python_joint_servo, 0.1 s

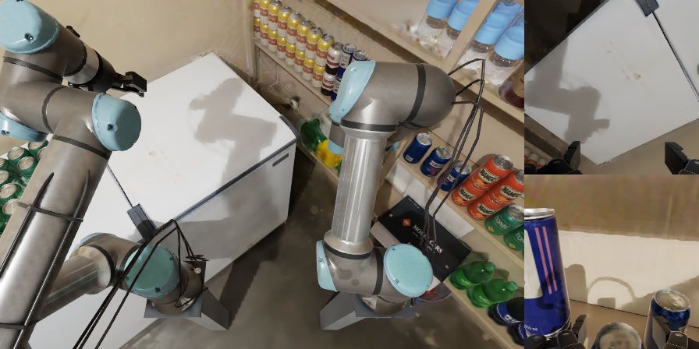R joints 83 -49 114 -216 -117 -166, 698 -373 156, 72 -55 -43, -60 -80 0, 70. L joints 73 -127 112 -103 -81 -15, 372 371 470, 50 2 -87, -1 100 1, 87. Camera -179 22 977, 52 2 -85, 0 -100 -2
right.servo_j([1.448, -0.861, 1.989, -3.771, -2.043, -2.896])
right.gripper.move(0.070)
left.servo_j([1.275, -2.221, 1.958, -1.805, -1.412, -0.260])
left.gripper.move(0.087)

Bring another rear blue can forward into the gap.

right.servo_j([1.285, -0.933, 2.020, -3.583, -2.062, -2.788])
